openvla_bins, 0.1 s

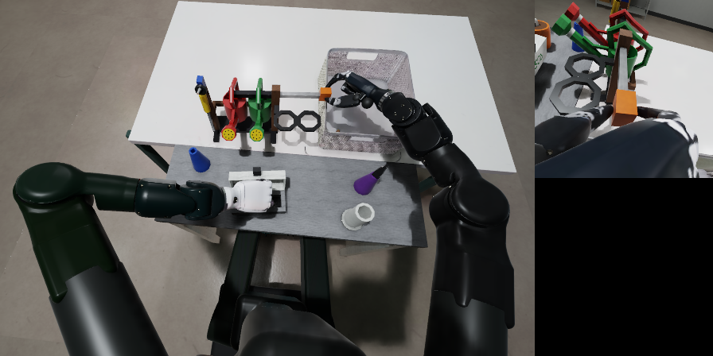R 166 -237 657, -86 5 51, 3 -99 15, 22, tips -15 83 173, -17 130 181, -23 96 122, -42 99 120, -60 102 115. L -26 61 669, 0 5 100, 100 1 0, 40, tips -4 93 170, -6 150 180, 4 105 117, 24 109 118, 42 111 116. Camera 717, -1 -36 -93

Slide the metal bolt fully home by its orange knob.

127 128 128 128 128 128 0 128 128 128 128 128 128 128 128 128 128 128 128 128 128 128 128 128 128 128 128 128 101 128 128 128 128 128 128 128 128 128 128 128 128 128 128 128
